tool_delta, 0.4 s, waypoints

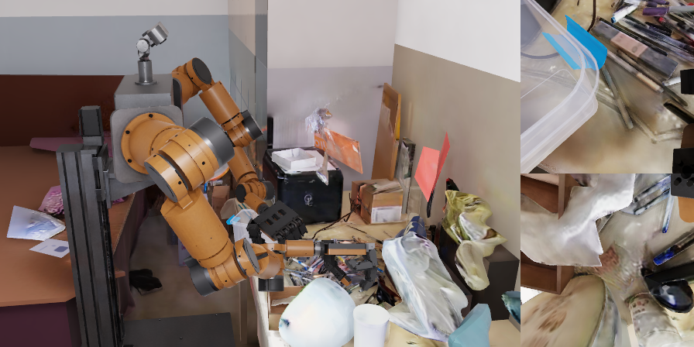R 307 914 1479, 10 97 -22, -87 19 45, 35, tips -96 -77 145, -94 -112 148, -70 -129 147, -37 -90 43, -19 -109 34. L 85 946 1713, 16 98 12, 92 -10 -38, 9, tips -97 83 139, -85 97 138, -52 101 133, -37 90 42, -18 109 36. Camera 984, 0 34 94, 100 0 0

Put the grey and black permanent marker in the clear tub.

R500500500500500500499t500500500i500500500m499499499r500500500l500500499 L512506458481503493499t500500500i501499501r500500500l500500500
